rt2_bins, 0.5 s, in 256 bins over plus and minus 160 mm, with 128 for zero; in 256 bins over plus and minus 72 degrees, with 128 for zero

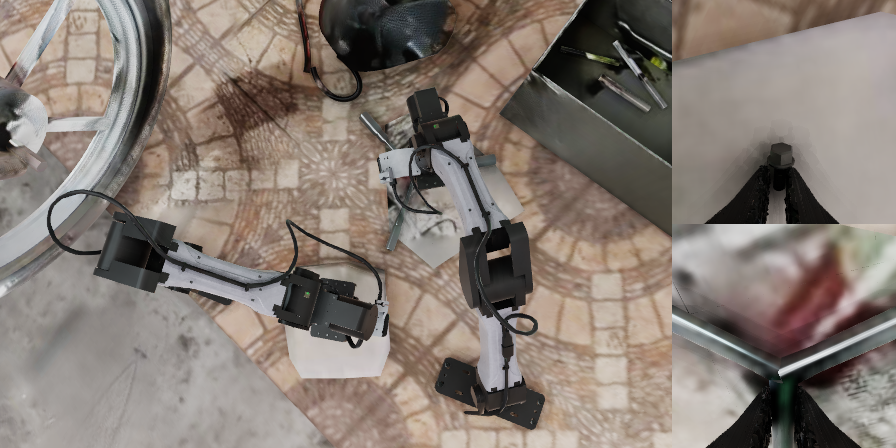R 358 -46 17, 0 -2 -100, 85 53 -1, 15. L 40 -6 84, 7 -32 -94, -98 -21 -1, 11. Camera 22 -2 1285, 13 6 -99, 37 -93 -1

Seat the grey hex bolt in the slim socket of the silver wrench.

0 113 118 157 129 128 128 255 127 133 153 134 131 143 255
